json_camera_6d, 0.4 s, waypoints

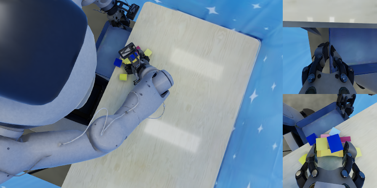R -46 -158 1122, -45 -50 74, 81 -58 10, 85. L -82 -328 1234, 44 44 78, -39 88 -28, 2. Camera 1103, 0 -16 -99
{"right": {"position": [-0.046, -0.158, 1.122], "rotation": [-0.383, -0.643, -0.664, 0.806, -0.583, 0.100], "gripper": 0.085}, "left": {"position": [-0.082, -0.328, 1.234], "rotation": [0.810, 0.181, -0.557, -0.389, 0.878, -0.280], "gripper": 0.002}}

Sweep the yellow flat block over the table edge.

{"right": {"position": [-0.088, -0.194, 1.125], "rotation": [-0.386, -0.627, -0.677, 0.796, -0.597, 0.099], "gripper": 0.044}, "left": {"position": [-0.083, -0.328, 1.234], "rotation": [0.810, 0.180, -0.557, -0.388, 0.878, -0.281], "gripper": 0.000}}
